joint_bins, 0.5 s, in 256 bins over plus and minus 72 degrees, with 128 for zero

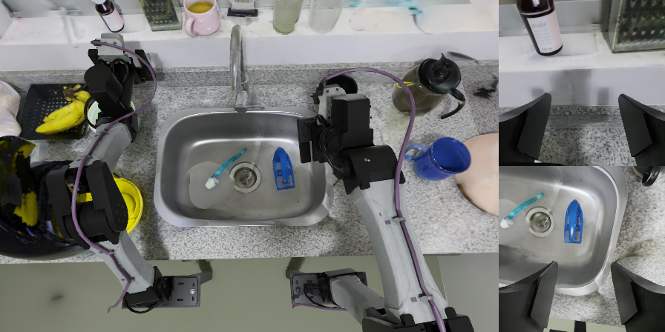R joints 7 78 75 -47 -2 -2, 341 -185 377, 63 10 -77, 17 -99 0, 66. L joints 9 121 84 36 8 3, 626 303 369, 100 1 -2, 1 -100 -5, 83. Camera 78 -20 1001, 32 0 -95, -2 -100 -1

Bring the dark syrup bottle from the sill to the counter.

128 128 128 128 128 128 195 129 136 142 125 124 127 245
